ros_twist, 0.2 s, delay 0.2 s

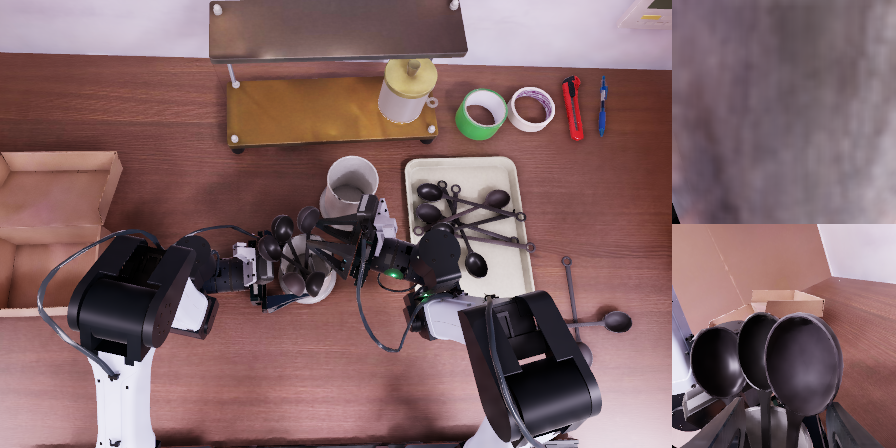R 348 -9 154, 29 96 -1, 89 -28 -36, 41. L 313 16 51, 8 -100 -5, -100 -8 0, 84. Camera 150 2 864, 29 -5 -96, -1 -100 5

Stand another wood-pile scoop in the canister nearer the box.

right_twist: {linear: {x: -0.033, y: -0.105, z: -0.001}, angular: {x: 0.00, y: 0.00, z: 0.00}}
right_gripper: {position: 0.042}
left_twist: {linear: {x: 0.000, y: 0.000, z: 0.000}, angular: {x: 0.00, y: 0.00, z: 0.00}}
left_gripper: {position: 0.070}
